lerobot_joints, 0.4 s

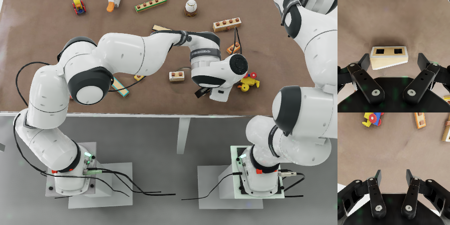R joints -23 -22 12 -130 5 110 -123, 442 -477 219, 0 0 -100, 94 33 0, 55. L joints -48 31 -31 -96 34 113 55, 277 -180 24, 21 17 -96, -59 81 2, 87. Camera -275 -21 1153, 36 0 -93, 1 -100 0
{"right_j1.pos": -23.4, "right_j2.pos": -21.5, "right_j3.pos": 11.6, "right_j4.pos": -129.7, "right_j5.pos": 5.2, "right_j6.pos": 109.8, "right_j7.pos": -122.9, "right_grip.pos": 63, "left_j1.pos": -47.6, "left_j2.pos": 31.4, "left_j3.pos": -31.4, "left_j4.pos": -95.5, "left_j5.pos": 34.1, "left_j6.pos": 112.9, "left_j7.pos": 55.3, "left_grip.pos": 100}

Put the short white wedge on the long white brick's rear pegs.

{"right_j1.pos": -23.4, "right_j2.pos": -21.5, "right_j3.pos": 11.6, "right_j4.pos": -129.7, "right_j5.pos": 5.2, "right_j6.pos": 109.8, "right_j7.pos": -122.9, "right_grip.pos": 64, "left_j1.pos": -47.7, "left_j2.pos": 32.5, "left_j3.pos": -30.9, "left_j4.pos": -95.2, "left_j5.pos": 34.6, "left_j6.pos": 114.7, "left_j7.pos": 54.7, "left_grip.pos": 100}
